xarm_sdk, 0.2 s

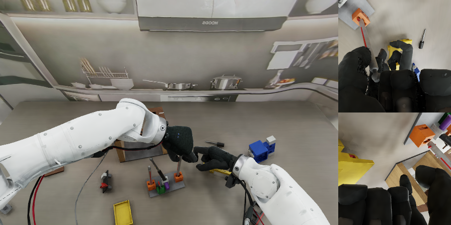R 479 -102 76, -23 90 -37, -96 -16 22, 15, tips -15 -136 175, -15 -164 175, -15 -132 119, 0 -126 108, 13 -127 98. L 439 -46 148, -26 -1 -97, 41 -91 -10, 7, tips -1 146 184, -4 163 177, -9 142 118, 2 139 106, 16 129 87. Camera 96 -6 694, 72 1 -69, 3 -100 1
right.set_servo_cartesian([478.5, -102.3, 76.5, 149.6, 64.5, -108.6])
right.set_gripper_position(135)
right.move_thumb(-15.2, -135.9, 174.9)
right.move_index(-15.5, -163.6, 174.6)
right.move_middle(-14.8, -132.0, 119.0)
right.move_ring(-0.2, -126.5, 107.5)
right.move_little(12.5, -127.5, 98.0)
left.set_servo_cartesian([439.0, -46.0, 147.5, -174.2, 13.7, 25.7])
left.set_gripper_position(55)
left.move_thumb(-1.5, 146.4, 183.7)
left.move_index(-4.3, 162.8, 176.6)
left.move_middle(-9.2, 141.9, 117.9)
left.move_ring(1.9, 139.1, 106.0)
left.move_little(16.2, 129.1, 86.9)

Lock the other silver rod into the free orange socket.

right.set_servo_cartesian([478.5, -102.5, 76.4, 149.6, 64.4, -108.8])
right.set_gripper_position(156)
right.move_thumb(-14.9, -136.1, 174.8)
right.move_index(-15.4, -163.4, 174.5)
right.move_little(12.6, -127.5, 98.1)
left.set_servo_cartesian([440.1, -43.6, 146.4, -176.2, 14.6, 25.8])
left.set_gripper_position(0)
left.move_thumb(-1.4, 146.9, 183.5)
left.move_index(-4.6, 163.5, 177.1)
